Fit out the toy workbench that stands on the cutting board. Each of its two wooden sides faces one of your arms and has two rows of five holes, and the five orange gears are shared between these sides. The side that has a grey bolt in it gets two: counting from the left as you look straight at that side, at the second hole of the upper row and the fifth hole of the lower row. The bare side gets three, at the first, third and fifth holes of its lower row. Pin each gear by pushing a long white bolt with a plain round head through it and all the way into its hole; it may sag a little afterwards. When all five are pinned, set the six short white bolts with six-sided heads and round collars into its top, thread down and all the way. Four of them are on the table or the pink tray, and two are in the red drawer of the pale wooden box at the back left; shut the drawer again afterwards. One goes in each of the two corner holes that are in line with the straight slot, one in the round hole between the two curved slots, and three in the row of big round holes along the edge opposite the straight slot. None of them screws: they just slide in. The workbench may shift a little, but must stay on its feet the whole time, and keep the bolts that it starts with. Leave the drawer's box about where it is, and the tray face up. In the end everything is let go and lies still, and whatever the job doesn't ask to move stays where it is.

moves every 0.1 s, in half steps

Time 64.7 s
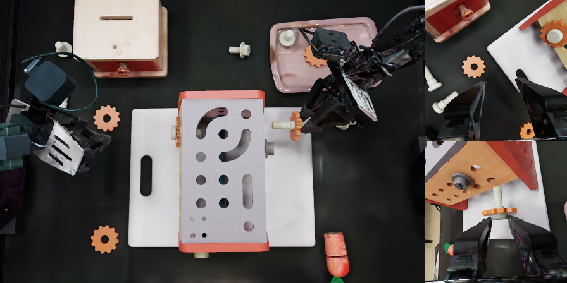C583 R535654272434559453500562579024 L446651270542587527581478446043

R492498487 L422544528496462528500
R496498488 L419540529499464528500
R498498489 L418538528499462528500
R499498487 L420534524500464526500
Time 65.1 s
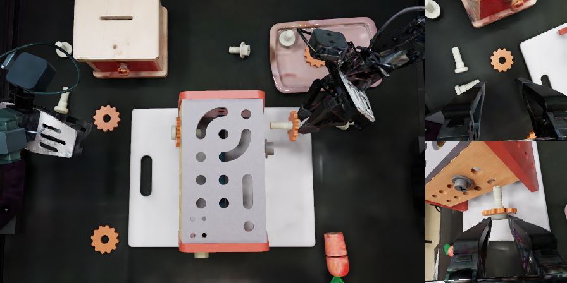C583 R534654272434559454499561579024 L435655275524591533594488467043

R499498487 L428528520502470523500
R499498490 L437524516502476518500
R502500494 L448528514502482516500
R502502497 L458528513500486514500
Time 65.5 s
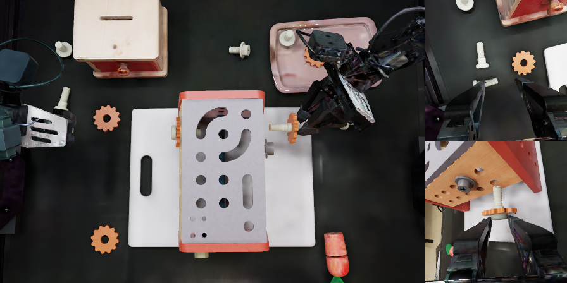C583 R534653271434558453498562578024 L428657277514592537598494480043

R502502497 L465528510501488513500
R503502495 L468526508501490513500
R502500497 L471524508500494512500
L474526507501496510500
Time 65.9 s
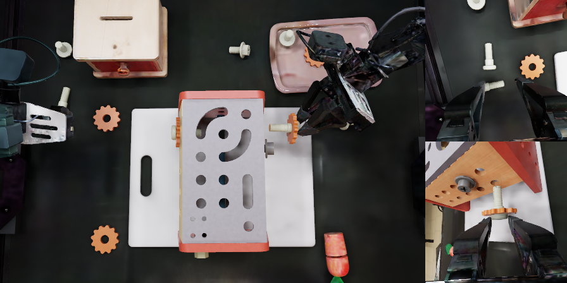C583 R534653271434558452498562578024 L425659279509592538599496485043

L478528505499496509500
R502502497 L481530504499498509500
L482524502499498509500
L483518501499500509500
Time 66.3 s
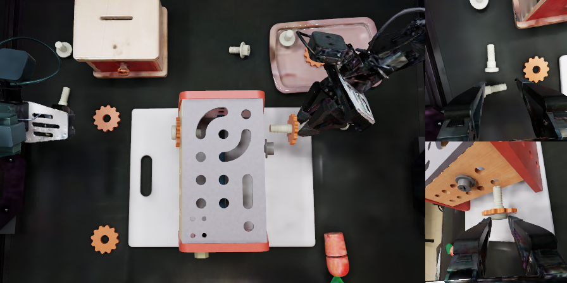C583 R534653271434558452498563578024 L424662280508592538599497487043

L484516499499500509500
L484514499500500507500
L482514498499500509500
L484514499499500509500
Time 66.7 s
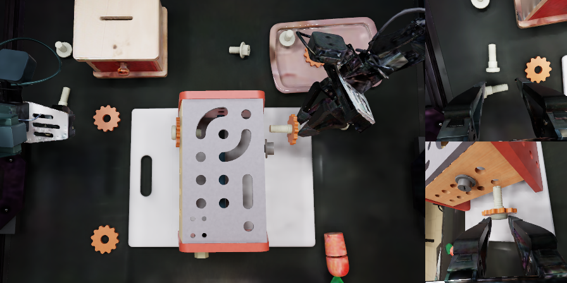C583 R534653271434558452498563578024 L424663280507592538599498487043

L487510498498500506500
L490506501
L494502501
hold
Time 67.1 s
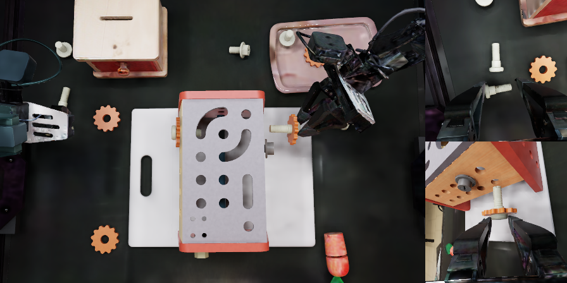C583 R534653271434558452498563578024 L423663280505592538599500487043

hold
hold
hold
R498500499
R497500498
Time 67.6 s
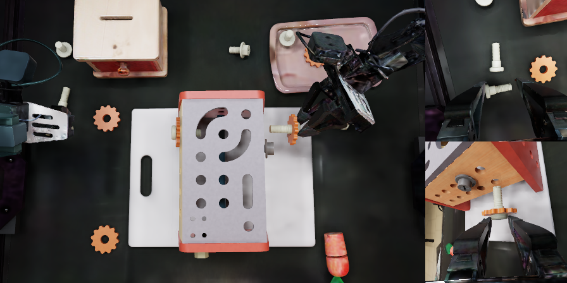C583 R534654271434558452498563578024 L422664280505592538599500487043

R493502496
R494500498
R494500498
R496500502
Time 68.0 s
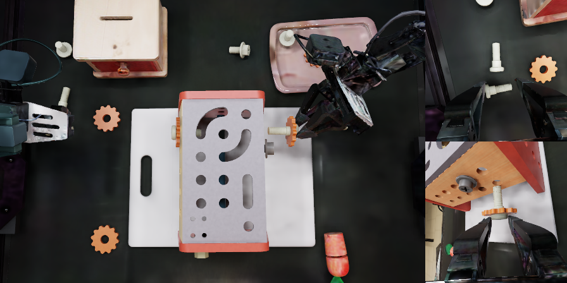C583 R533654270434558452498562578024 L422664280505592538599500487043

hold
R498500503
R496498502
hold
R498500503
R498500503
hold
R498498503
hold
R494498501498500499490
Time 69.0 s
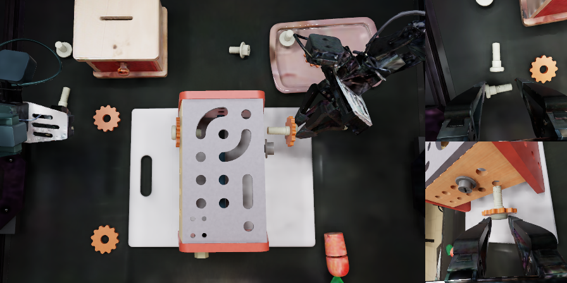C583 R533654270434558452498563578024 L422664280505592538599500487043

R490498501
R491498499
R491500499
R494500498
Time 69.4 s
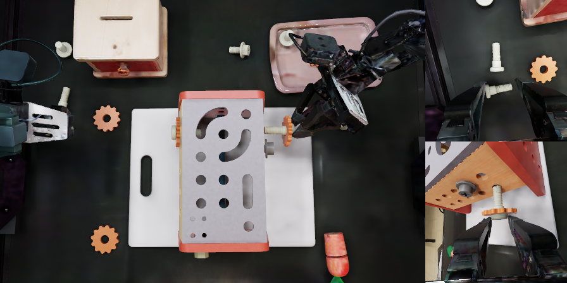C583 R531653270434558452499563577024 L422664280505592538599500487043

hold
hold
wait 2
R497498501498500499490
R497502501
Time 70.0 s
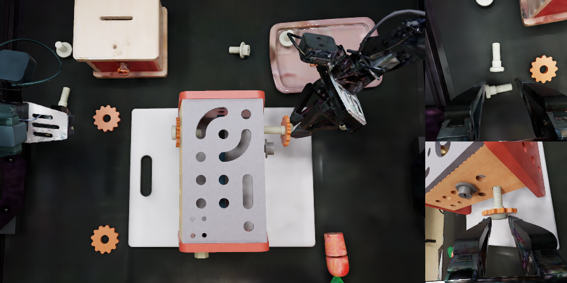C583 R531653270434558452499563577024 L422664280505592538599500487043

R497502498
R496504499
R494502501
R494502501
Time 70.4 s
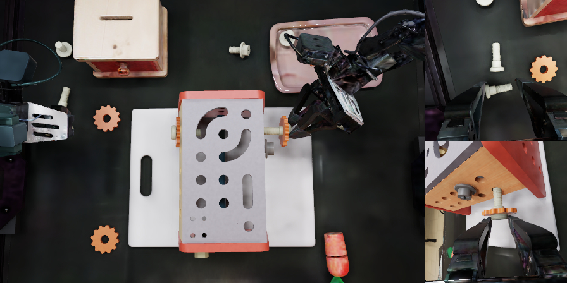C583 R530654270435558451499564577024 L422664280505592538599500487043

hold
hold
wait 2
R502500497498500492490 L499504502
R503502495497500486490 L497508505500502500500
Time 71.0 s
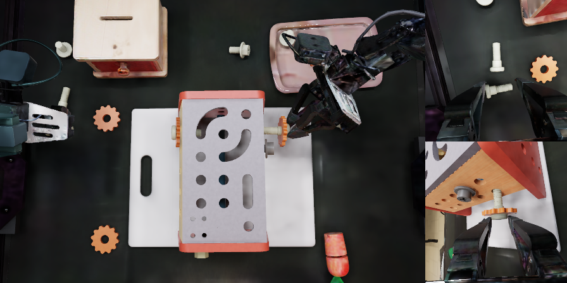C583 R529654270435558451500565576023 L422664280505592538599501487043

R498500496500498481490 L498518511
R492498497504496479490 L497528515
R485498497505496482490 L500530514
R482498498506496487490 L501528510
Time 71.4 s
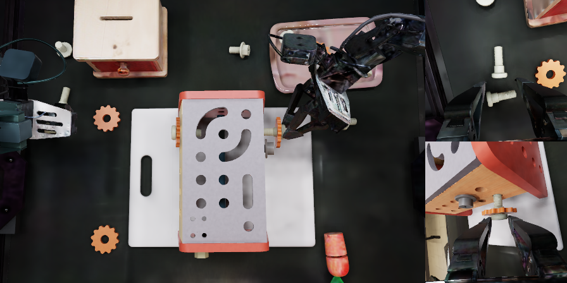C583 R527653269443565450508565576024 L422668282505592538599501486043

R481500500505496489490 L502524508
R487500501503498495490 L501516506
R489500502 L499510504
R486500503 L501508503
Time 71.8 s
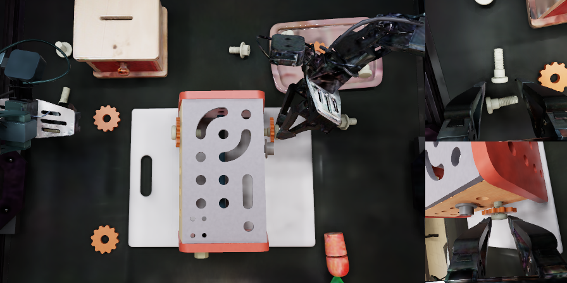C583 R525653269445568451509563577024 L422671283505592538599501485043

R483500504503498499490 L501508503
R486500503 L499506502
R488498504
R491500503
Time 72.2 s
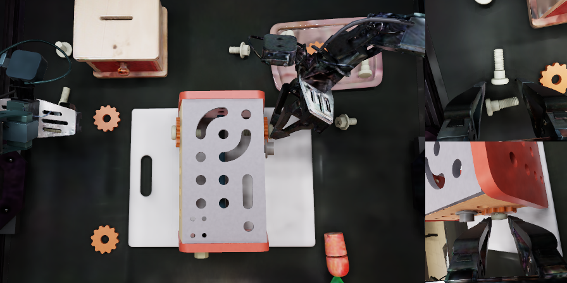C583 R522653270446568451509563577024 L422672283505592538599501485043

R495500504
R498498503
L499500502500500500460
L499500502500502500460
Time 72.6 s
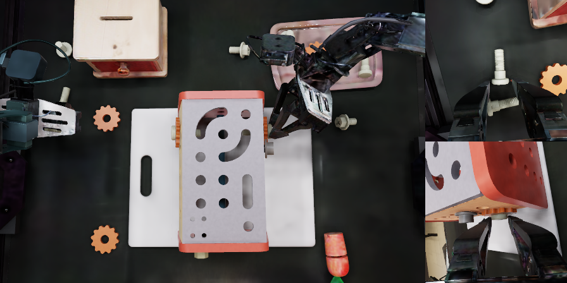C583 R522653270446568451509563577024 L422672284505592538599501486026

L500500500500502500471
L503500499500502500477
L500500500500502500477
L500500500500502500477
hold
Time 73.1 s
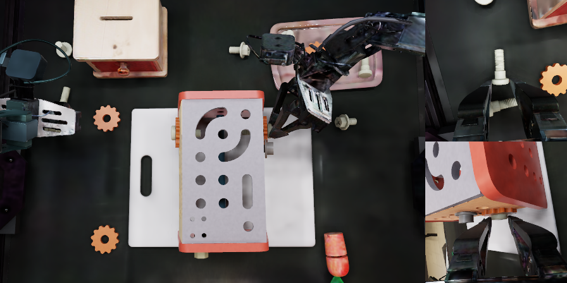C583 R522653270446568451509563577024 L422672284505592538599501485023

hold
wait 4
R498500499500500500514
R498500499500500500511
R500500500500500500509
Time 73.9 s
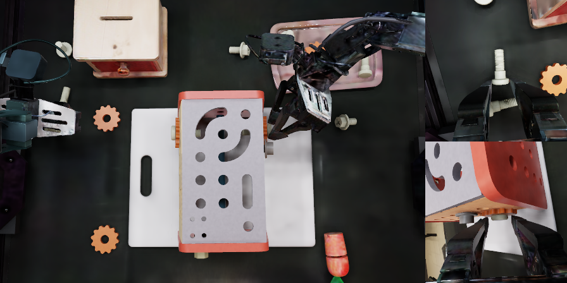C583 R522653270446568451509562578033 L422672284505592538599500485023

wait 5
R509494504
R517490506
R533488519503500495500
R548494529507500490500
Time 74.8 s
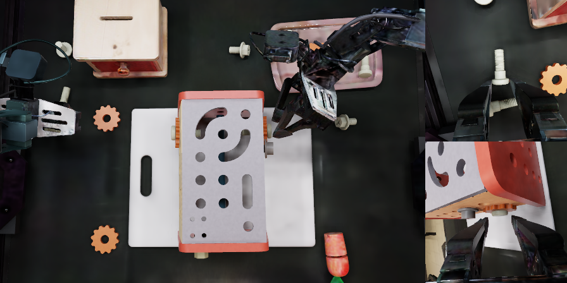C583 R524651272447570451509561579033 L422672284505592538599500485023

R555510540513496480500
R556524546519494474500
R549532556524492470528
R547534567527492470528
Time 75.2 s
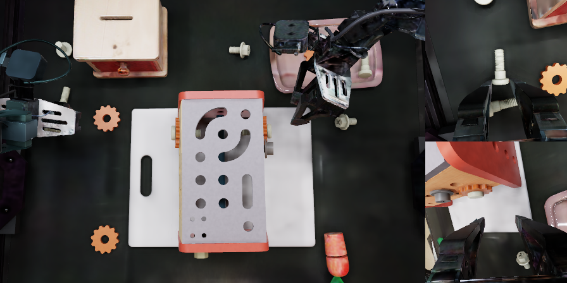C583 R533655279460582459515550585051 L422672284505592538599500485023

R547534574530494469517
R548532577530496469500
R533520555520498480500
R531516556519498481500
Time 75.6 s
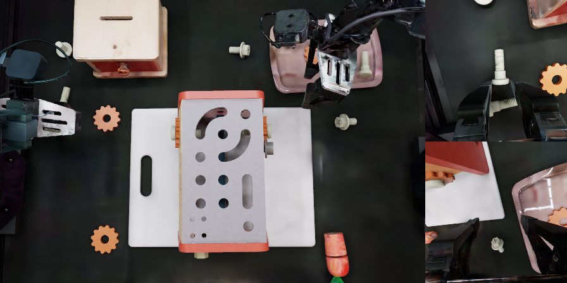C583 R540659290475592471519534592061 L422672284505592538599500485023

R536518569524498478500
R529514555519498481500
R529512562522500481500
R532510571526500479500
